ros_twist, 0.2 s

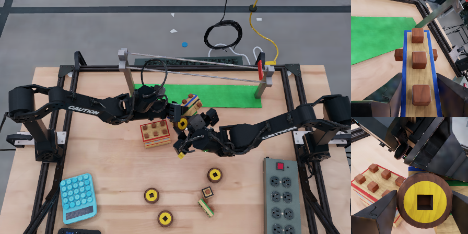R 69 -7 133, 61 64 -47, 72 -70 -2, 51. L 131 -8 128, 29 -84 -45, -50 -54 68, 31. Camera -304 2 1023, 41 1 -91, 0 -100 -1

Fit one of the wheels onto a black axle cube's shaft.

right_twist: {linear: {x: -0.016, y: -0.011, z: 0.025}, angular: {x: -0.05, y: 0.00, z: -0.05}}
right_gripper: {position: 0.011}
left_twist: {linear: {x: -0.004, y: -0.002, z: -0.001}, angular: {x: 0.00, y: 0.00, z: 0.00}}
left_gripper: {position: 0.000}
